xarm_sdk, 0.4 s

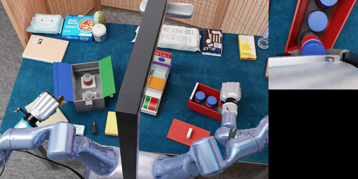R 410 -360 116, 12 1 -99, 99 7 12, 46, tips -23 73 136, -29 136 135, -29 83 76, -47 87 73, -63 88 64. L 231 363 229, 51 -21 -84, 56 -66 51, 27, tips 32 84 133, 38 131 132, 36 85 76, 53 87 71, 71 91 66. Camera -339 -48 1463, 48 7 -87, 15 -99 0
right.set_servo_cartesian([410.3, -360.1, 116.1, 172.9, -0.3, 94.1])
right.set_gripper_position(391)
right.move_thumb(-23.2, 72.8, 135.6)
right.move_index(-28.9, 136.2, 135.0)
right.move_middle(-29.3, 83.4, 76.4)
right.move_ring(-47.2, 86.7, 73.1)
right.move_little(-63.5, 88.0, 64.3)
left.set_servo_cartesian([231.4, 363.0, 229.0, 148.8, -12.5, 48.0])
left.set_gripper_position(238)
left.move_thumb(32.3, 84.0, 133.1)
left.move_index(37.6, 131.1, 131.5)
left.move_middle(35.8, 84.6, 76.3)
left.move_ring(53.0, 86.9, 71.3)
left.move_little(70.5, 91.0, 65.7)

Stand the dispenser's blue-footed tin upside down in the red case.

right.set_servo_cartesian([408.0, -362.7, 86.2, 173.4, -0.3, 93.9])
right.set_gripper_position(174)
right.move_thumb(-23.2, 72.7, 135.6)
right.move_index(-28.8, 135.8, 134.9)
right.move_middle(-29.3, 83.4, 76.3)
right.move_ring(-47.1, 86.7, 73.0)
left.set_servo_cartesian([219.5, 412.9, 211.0, 152.2, -11.3, 48.4])
left.set_gripper_position(217)
left.move_thumb(32.3, 83.9, 133.2)
left.move_index(37.6, 131.2, 131.6)
